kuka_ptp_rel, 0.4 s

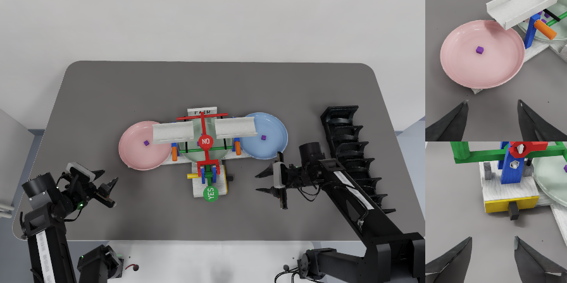R joints 4 81 47 -43 -52 -78, 244 -150 111, 3 76 -64, 100 -4 1, 39. L joints 30 49 40 -48 44 47, 240 303 172, 67 -37 -65, -49 -87 -1, 44. Camera 16 7 896, 43 -1 -90, 1 -100 1

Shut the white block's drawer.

END
